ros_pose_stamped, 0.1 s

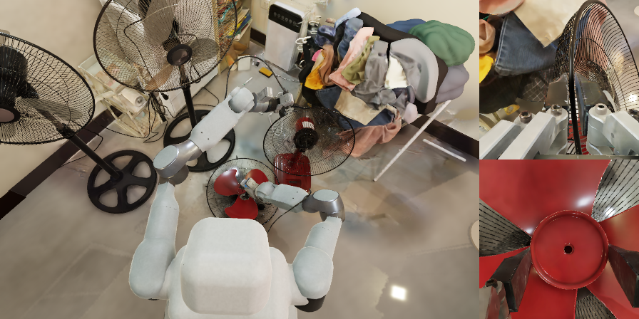R 489 -37 62, 29 37 -88, 82 -58 3, 63. L 685 -268 621, 22 -89 -40, -97 -14 -21, 7. Camera -2 -15 1505, 44 0 -90, 4 -100 1
right_pose: {position: {x: 0.4892, y: -0.0366, z: 0.0616}, orientation: {x: -0.860, y: -0.448, z: -0.223, w: 0.101}}
right_gripper: {position: 0.0634}
left_pose: {position: {x: 0.6851, y: -0.2685, z: 0.6210}, orientation: {x: 0.594, y: -0.588, z: 0.469, w: 0.287}}
left_gripper: {position: 0.0073}

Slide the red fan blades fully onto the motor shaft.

right_pose: {position: {x: 0.4879, y: -0.0367, z: 0.0780}, orientation: {x: -0.860, y: -0.449, z: -0.222, w: 0.101}}
right_gripper: {position: 0.0507}
left_pose: {position: {x: 0.6855, y: -0.2685, z: 0.6211}, orientation: {x: 0.594, y: -0.588, z: 0.469, w: 0.287}}
left_gripper: {position: 0.0000}
